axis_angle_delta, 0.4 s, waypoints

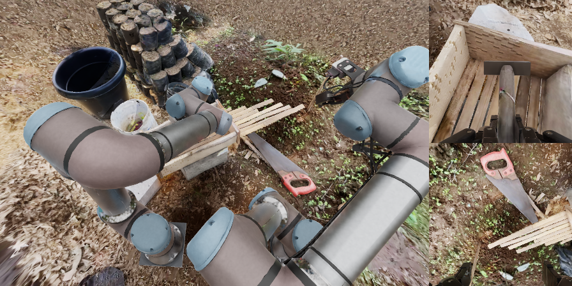R 374 -314 502, 48 -1 -88, -1 100 -2, 87. L 431 234 184, -16 39 -91, 74 65 15, 24. Camera -131 47 1064, 52 2 -85, 4 -100 0

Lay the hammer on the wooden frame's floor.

left position: -1.0 -0.4 -5.5; rotation: -0.22 0.40 -0.89 15.9; gripper: 0.4
